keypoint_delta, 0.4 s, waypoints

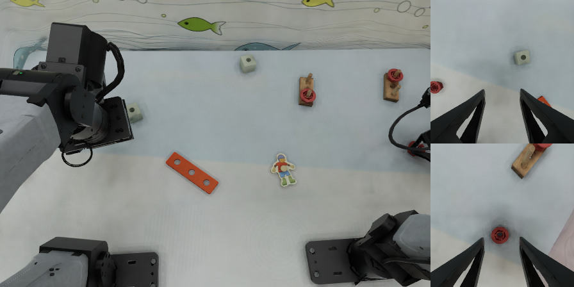R 430 527 236, -6 96 27, 89 -6 45, 57. L -182 489 234, -11 94 32, 96 2 28, 58. Camera 574, 3 92 40, 100 -3 0

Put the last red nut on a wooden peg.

R500500500496500498504500502 L355525453475501505490500471
